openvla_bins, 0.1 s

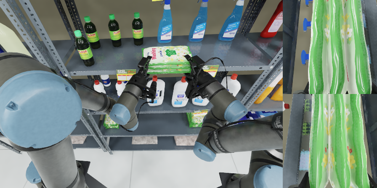R 205 -149 656, -43 -71 55, -6 -59 -80, 77. L 41 -147 666, 42 -74 53, 5 60 80, 76. Camera 1227, -5 -67 -74

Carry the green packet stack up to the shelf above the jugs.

129 127 129 129 128 128 107 129 127 129 128 128 128 107
